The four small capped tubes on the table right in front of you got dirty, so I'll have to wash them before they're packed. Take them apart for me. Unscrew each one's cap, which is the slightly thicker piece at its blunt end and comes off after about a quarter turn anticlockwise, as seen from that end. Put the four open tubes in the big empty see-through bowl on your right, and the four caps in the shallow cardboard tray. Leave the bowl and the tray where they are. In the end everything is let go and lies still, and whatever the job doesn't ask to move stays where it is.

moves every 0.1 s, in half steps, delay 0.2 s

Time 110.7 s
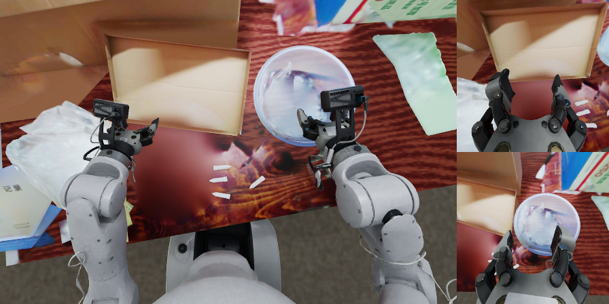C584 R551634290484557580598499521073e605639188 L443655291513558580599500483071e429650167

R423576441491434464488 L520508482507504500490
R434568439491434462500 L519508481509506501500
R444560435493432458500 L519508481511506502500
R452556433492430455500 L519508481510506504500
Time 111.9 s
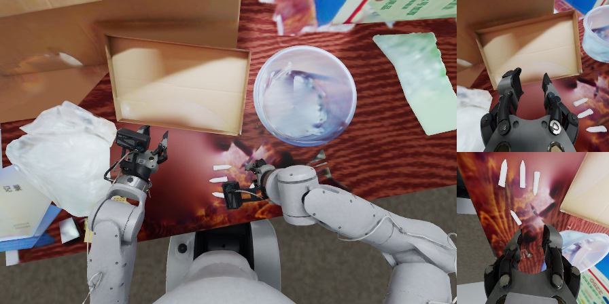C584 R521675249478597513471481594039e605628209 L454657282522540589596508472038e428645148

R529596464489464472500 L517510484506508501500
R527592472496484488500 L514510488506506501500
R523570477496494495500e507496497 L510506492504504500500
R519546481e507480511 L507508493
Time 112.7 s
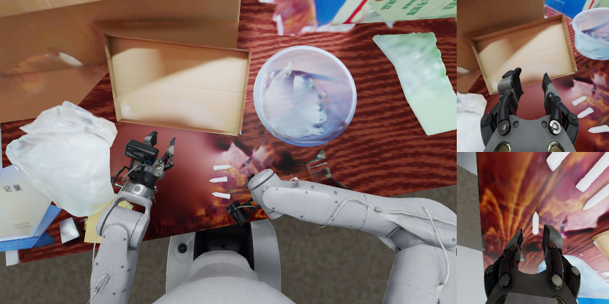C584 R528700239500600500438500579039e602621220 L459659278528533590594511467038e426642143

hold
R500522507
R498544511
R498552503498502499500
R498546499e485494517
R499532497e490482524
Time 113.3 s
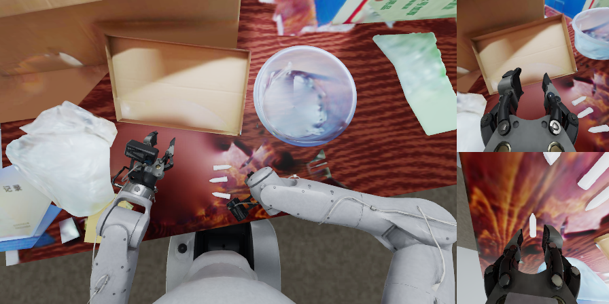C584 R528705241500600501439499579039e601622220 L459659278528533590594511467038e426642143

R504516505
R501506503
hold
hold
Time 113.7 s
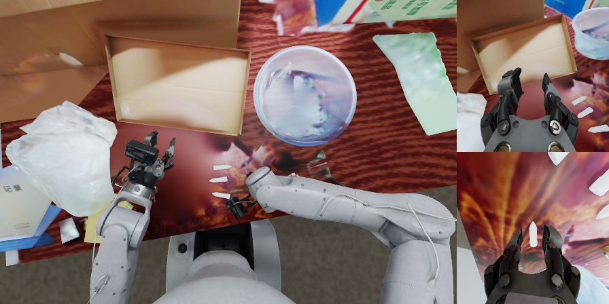C584 R528711240501600500439500579039e599621223 L459659278528533590594511467038e426642143

hold
R500500500500500500462
R500500500500500500462
R500500500500500500474
R500500500500500500488
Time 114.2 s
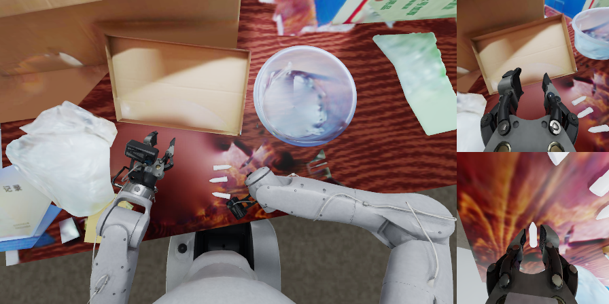C584 R528711240501600500439500579020e599621223 L459659278528533590594511467038e426642143

R500500500500500500488
R500500500500500500488
R495478509 L504502498503502502500
R491456518 L508502495506504501500
R472426542498516511490 L516506489509508501500
R458408557492534521490e505446531 L522508483512510500500
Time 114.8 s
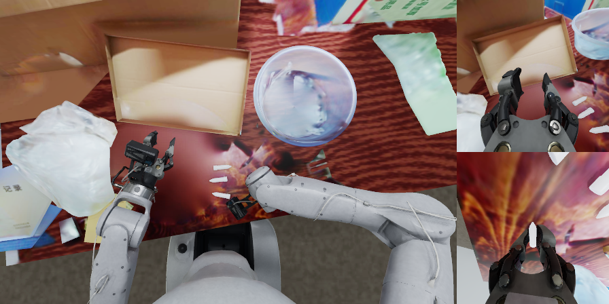C584 R528709241501600499440501580013e599620223 L459659278528532591593512466038e425642142

R460418562486552531490e519454514 L525512482512512500500
R469434558483562536490 L525512482511512502500
R475450545478568540490 L524510484511512502500
R474454543475568541490 L527508483512512500500
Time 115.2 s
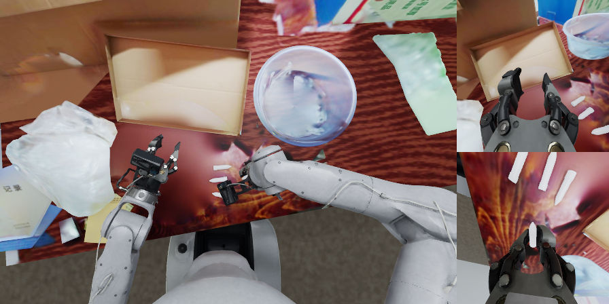C584 R519694249482598492464501593013e601613226 L463659275535524591591516461038e423640140

R475458541474568543490 L525510485512512500500
R472458542473568544490 L525510485512512500500
R473460537471566543490 L525510485513512498500
R473462537470564545490 L527508486513512498500
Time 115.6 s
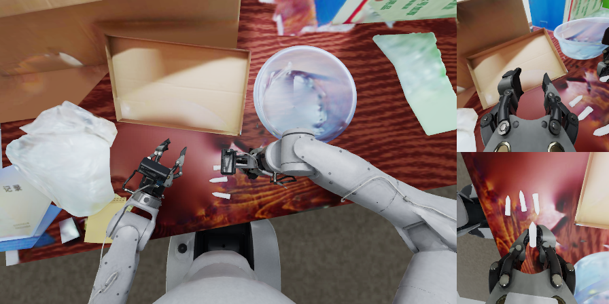C584 R511684257448585492509515598013e608613220 L468660272542515589587520455038e421639140

R471464536470562545490 L526510488512512500500
R474468535468562544490e512536453 L524506491514512499500
R473468533466562545490e506540452 L524506491514514499500
R471470529464562548490 L526506492513514498500
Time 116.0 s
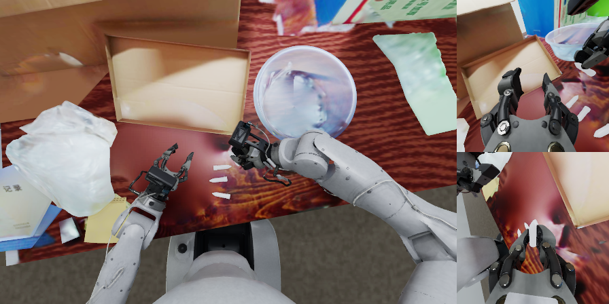C584 R504675266423563506542544579013e612617212 L473662269550507586583523450038e419639141

R473472526464560548490 L527506493513512498500
R474476524463560545490 L529506492513512498500
R474478519461560544490 L530506493510510499500
R473478514460558543490 L532506494510508499500
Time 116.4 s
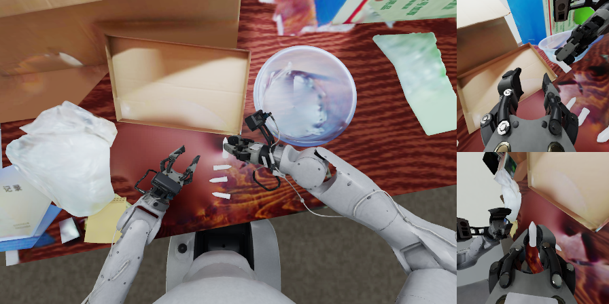C584 R499668274414539532550576542013e612625204 L478663267558498582579527445038e417640144

R476482509464548539490 L531504495507506500500
R477484507470540533490e463552461 L527504498503504499500
R485490505480528521490e469540470 L519500500
R488490500486518515490 L512500500
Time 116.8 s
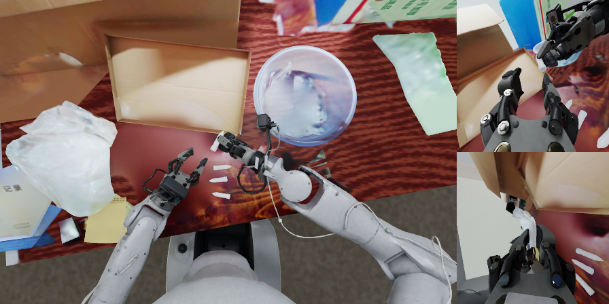C584 R495665278422528556534594502013e608633197 L483664265562494578576530442038e417641146

R495492501493508507490 L506498501
R497494501 L504498500
R499496502 L503498502
R500496500 L503498502
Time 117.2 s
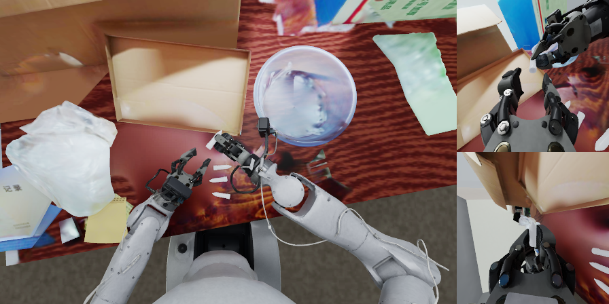C584 R493664279427527563526596490013e604638193 L485664265562494578576530442038e418642147

R500496500
hold
R500496500
R500496500
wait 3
L511500513
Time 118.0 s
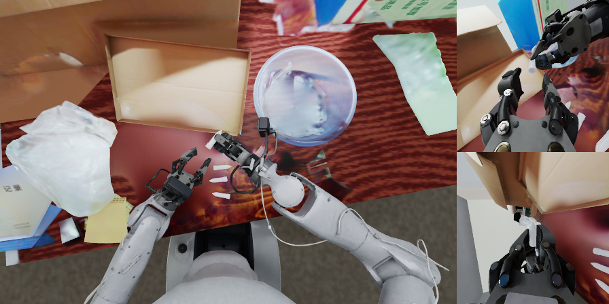C584 R493663279427526563526596490013e604638193 L485664265562493578576530442038e419642147

L522500525499498502500
L523498528
L519496523
L511500513
L504500505
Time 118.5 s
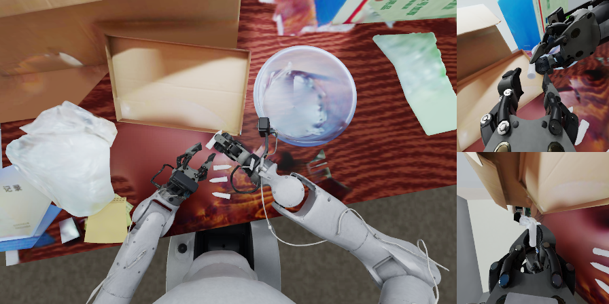C584 R493663279427526563526596490013e604638193 L489664270562494579576530443038e421644150

hold
hold
hold
L500502500498500499462
L500502500498500499462
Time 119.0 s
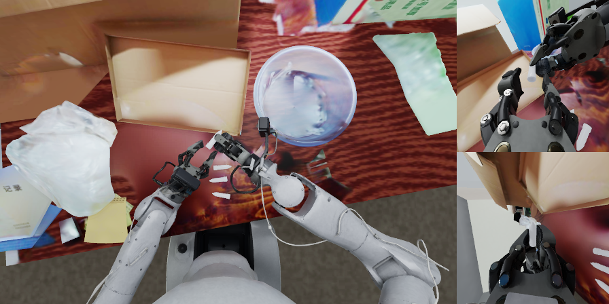C584 R493663279427526563526596490013e604638193 L490664271562494579576530443038e422645151

L500500500500500500475
L501500498500500500485
L501500498500500500485
L501500498500500500485
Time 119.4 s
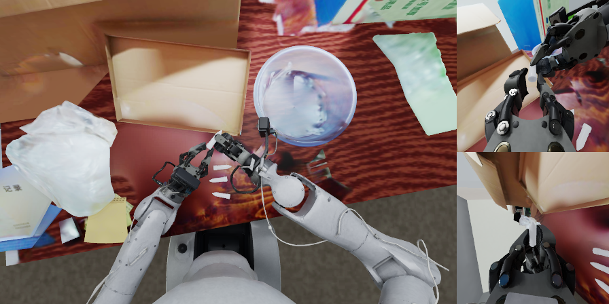C584 R493663279427526563526596490013e604638193 L489664271561494579576530443016e422645151

L501500498481502477490
L501502498461504453490
L499502497446506432490
L499502497437506419490
L498502499433506414490
L498502499433506414490
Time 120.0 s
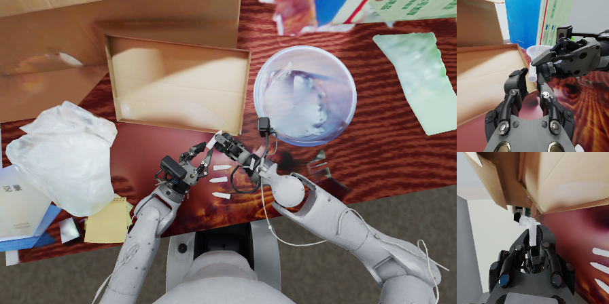C584 R493663279427526563526596490013e604638193 L489664271562494578576481438016e427645150

L498502496434506415490
L497502493434506415490
L497504493439506423490
L499502495445506429490
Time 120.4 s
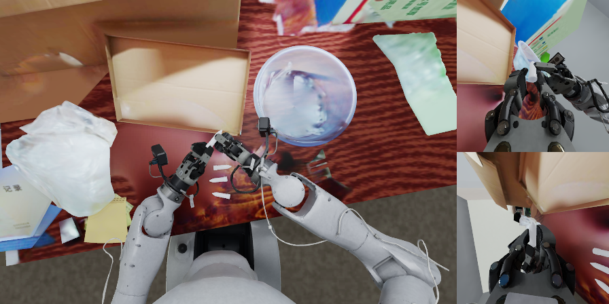C584 R493663279427526563526596490013e604638193 L489663271562494578539416462016e434645147

L498502496460504450490
L498502496475502468490
L491504485489502487490
L482504475
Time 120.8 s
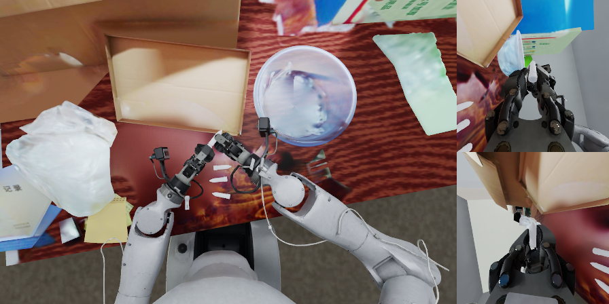C584 R493663279427526563526596490013e604638193 L488664271562493578496400494016e436645146

L480506471
L478504475
L486504484
L491502495
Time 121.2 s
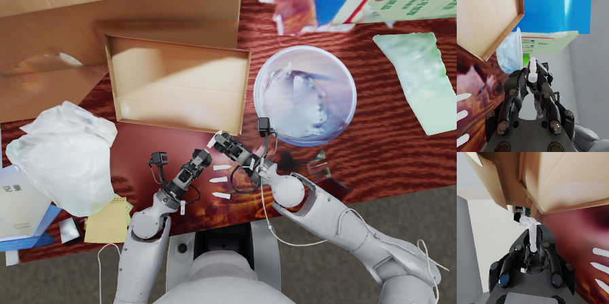C584 R493663279427526563526596490013e604638193 L486664267562493578492400497016e435644143

hold
hold
hold
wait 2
R517494518501498498490 L491504504499504509490
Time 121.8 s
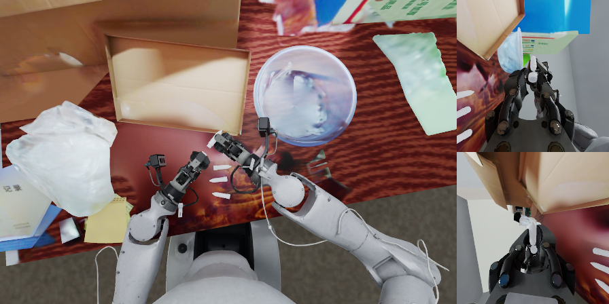C584 R493663279427526563526596490013e604638193 L484664266562493578493400497016e434643142

R536486534502498497490 L483508508498508518490
R577482566510490480490 L471512520500518538490
R601484580515478467490 L463516529501526552490
R620492592519474453490 L452516541503526556490
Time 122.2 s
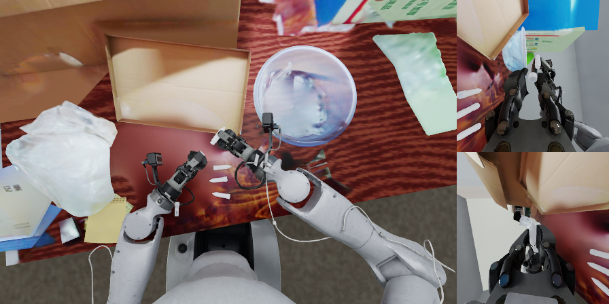C584 R497662282425528560528596492013e606635195 L482667266566501575502400499016e430643144

R619502585522470445490 L451518545503524556490
R617516576519470441490 L449522549504524554490
R616524571518472440490e503456544 L448522550505524553490
R611534563516472439490e495466544 L446532554503522553490
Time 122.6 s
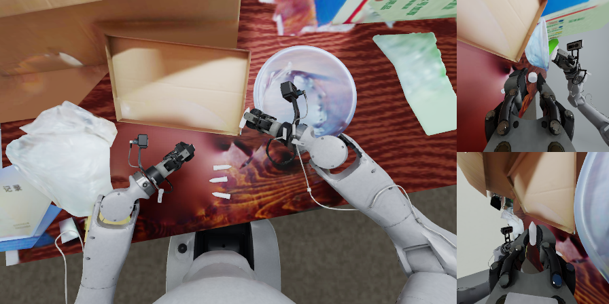C584 R517663296425546547557581513013e613623204 L474672273573529562540408495016e416644156

R606540560513472440490 L451536554504522551490
R599550553510472438490 L451538557502522550490
R595556548508474437490 L452542555502520550490
R587564541504472437490 L453544558502520550490
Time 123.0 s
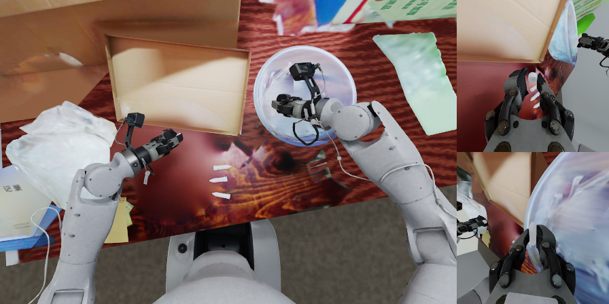C584 R539672306442572538581547536013e612616213 L463679282567554550569429485016e405642172

R583570537502470436490 L457550556500520549490
R574580533499472436490 L458554557501516545490
R568588530497472440490 L462558559500514542490
R552588522498480457490 L471558551499510528490
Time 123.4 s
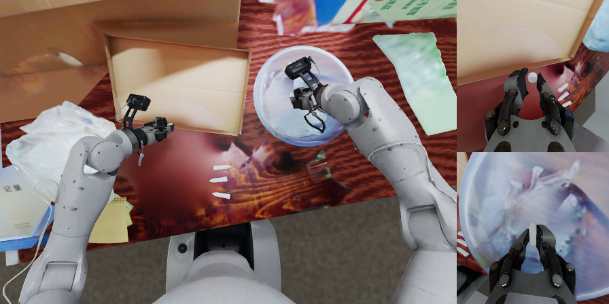C584 R558686314473591531584506554013e605612223 L454690293550575543587458474016e402639189

R542584519498488473490e440526525 L481552547500508516490
R527562509497494486490e456526515 L487540529500502507490
R512544503 L495522520
R502518504 L499510509
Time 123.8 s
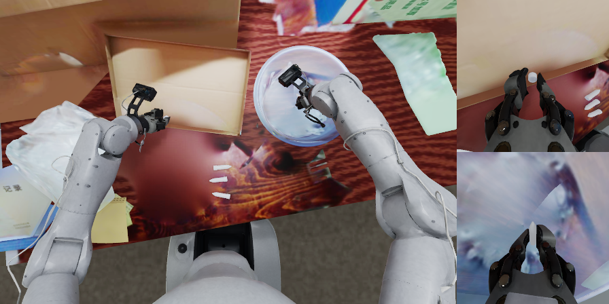C584 R569703319496596528574484565013e595614230 L447701302538584540591474468016e405637200

R503508499 L500502504
R500502500 L503498502
L503500502
hold
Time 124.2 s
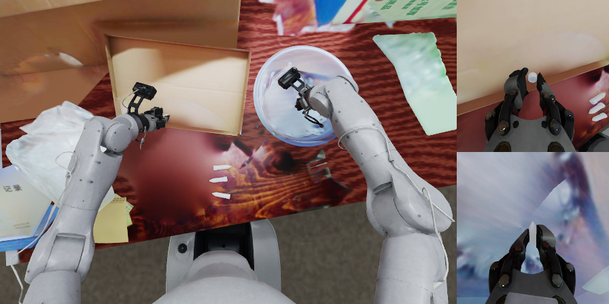C584 R570706319497596527574484565013e591616231 L447704304538584540591474468016e406637202

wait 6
R500498500500500500526 L500498500499500502519
R500498500500500500526 L500496500499500502519
R492476498500500500521 L514478492500500500516
R484456495500502500505 L528462482
R469420490500510512500 L556454450503508499500
R458396481499518521500 L580454422504514500500
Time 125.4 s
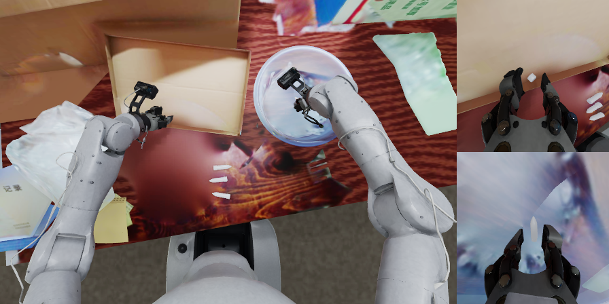C584 R569704318497596527574484565037e593615230 L449701303537584540591475468033e406637201

R458390472499530532500 L593472405505532508500
R458400465497538540500 L595490398506548513500
R466418456492542547500 L586502400503554523500
R466430451490542550500 L580510404498556529500
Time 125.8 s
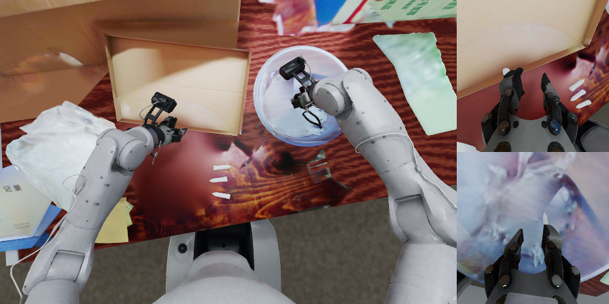C584 R560685314484595527586500551038e602612226 L465693288541584537585479452033e405639195

R471442447488544551500 L575510415497562536500
R470446442487542553500e544526428 L570510423495564539500
R469456436486540554500e539528421 L560510436493566542500
R466462433483540555500 L552512442489566545500e550476591
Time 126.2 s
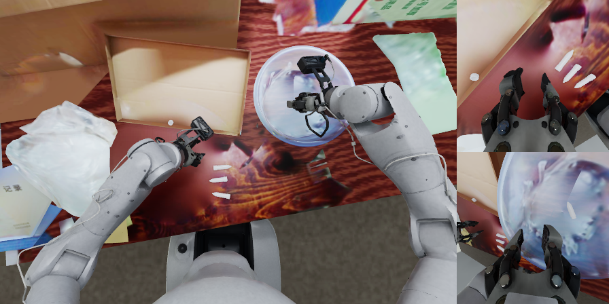C584 R551670304458586529591537521038e612613215 L480696269532593519561495421033e407639199

R473476437484532546500 L539512456490556539500e542462596
R478482444486526538500 L524512468493550535500
R487494459488518523500 L512512477494532525500
R493500473492510514500 L507508485498518515500e516464547
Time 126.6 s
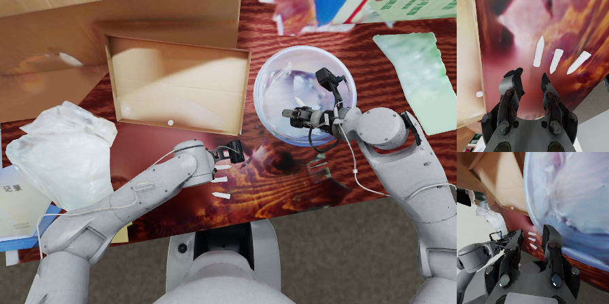C584 R544662293437570534572569494038e618617201 L490699257509600502523500403033e416634214

R496498488496504507500 L501506491499506506500e504480524
R500500493
hold
hold
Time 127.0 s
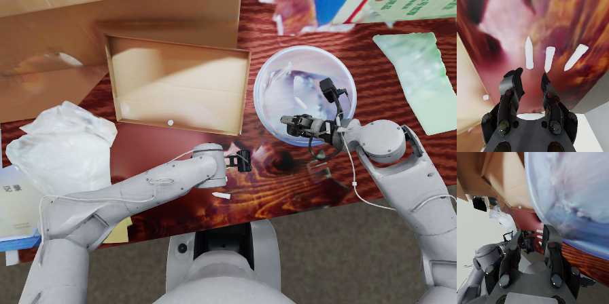C584 R543661289433565535565575486038e620618195 L491700254500600500511500401033e419628223

hold
L492522505
L489546510
L487552506e503490511
L494548499499502502500e507486516
L495530504
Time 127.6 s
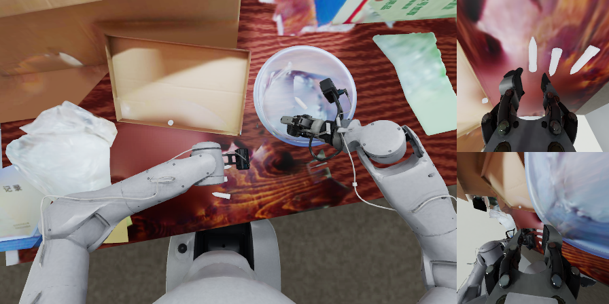C584 R543661289433565535565575486038e620618195 L490705256501600500511500401033e419628223

L497518501
L503506499
Le502492508
Le502492508
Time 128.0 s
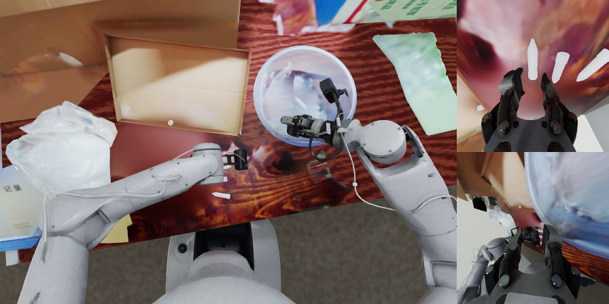C584 R543661289433565535565575486038e620618195 L489711256500600500511500401033e420627225

hold
hold
hold
L500500500500500500466
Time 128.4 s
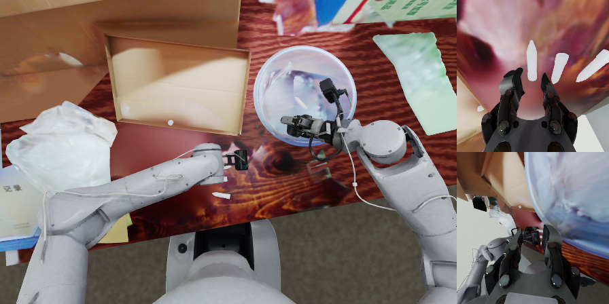C584 R543661288433565535565575486038e620618195 L489711256500600500510500401033e420626226

L500500500500500500466
L500500500500500500479
L500500500500500500485
L500500500500500500485
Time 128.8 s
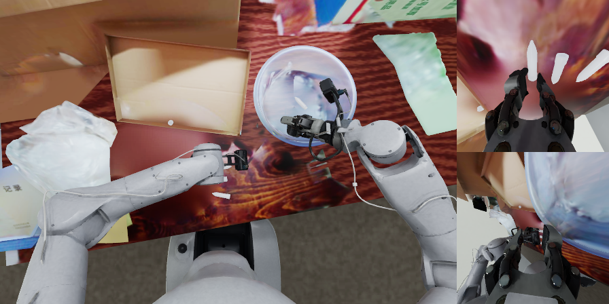C584 R543661288433565535565575486038e620618195 L489711256500600500510500401015e420626226

L500500500500500500485
R493496489496508510500 L503478507
R484492476492514521500 L505456515
R471494452483524536500 L515420530517508487490
R460492436477534549500 L518398539533514476490e435450510
R454502422470536552500 L521398534549522466490e413452494
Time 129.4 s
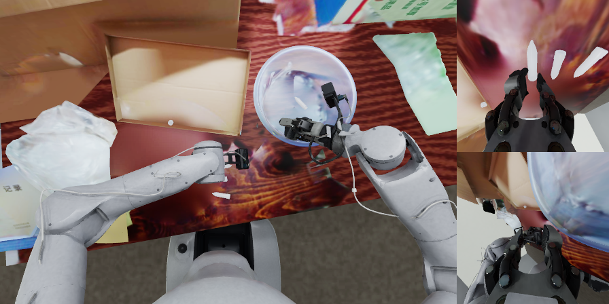C584 R540659286429559538554581478038e621618191 L490705257501600501509501400015e418624227

R453508420467536555500 L518408528559528465490
R449514427465536554500 L516424512560532466490
R445518429462536552500e468544415 L516430508560532466490
R436522435460536550500e449560415 L512444503559534468490
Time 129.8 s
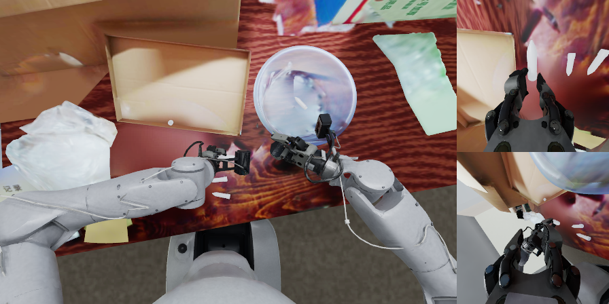C584 R531657273422538549512587452038e622621175 L495685266527590535498537407015e403616224

R429522443460538550500 L508454502561536469490
R425526454468528537500 L501472498551532477490
R422528462477518526500 L499484497543528484490
R443518482489510514500 L500492500530518490490e485504475
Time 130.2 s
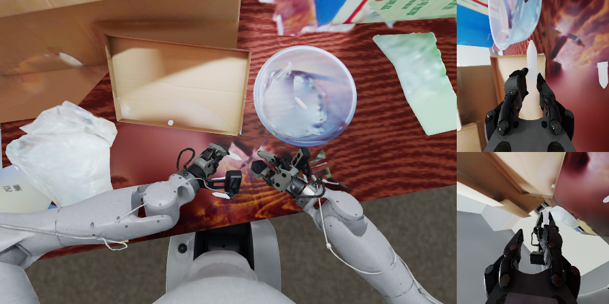C584 R519661262425527561470569433038e613631161 L499672268557557559492576435015e389613214

R460514489494504506500 L496502500518510494490e491508480
R482508498 L498500499508504495490
R493502500
hold
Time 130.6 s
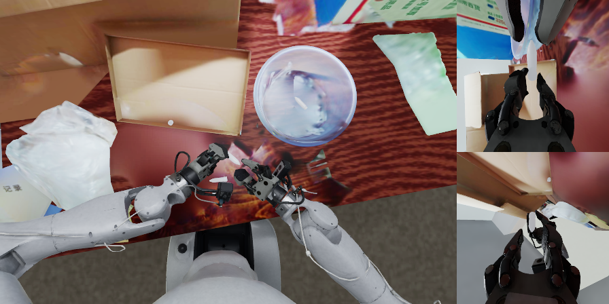C584 R509665258427525563461560430038e605637157 L500670268569540561491587452015e386612210

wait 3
R488502512
R478506521501502498500
R475506525
R477504519
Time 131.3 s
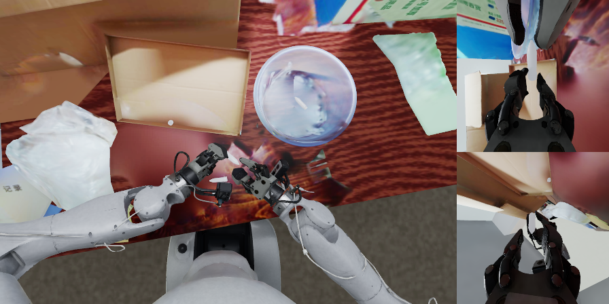C584 R508666260427526564460560431038e603639158 L499670268569540561491588453015e386613209

R488502512
R493500503
hold
hold
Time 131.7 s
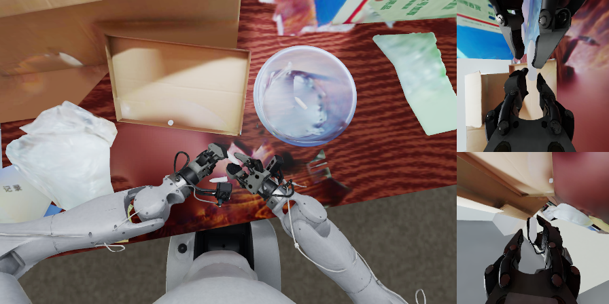C584 R505667263428525564460561431038e600642160 L499670268569540561491588453015e386613209

hold
R500502500500500500463
R500502500500500500463
R500500500500500500475
R500498500500500500486
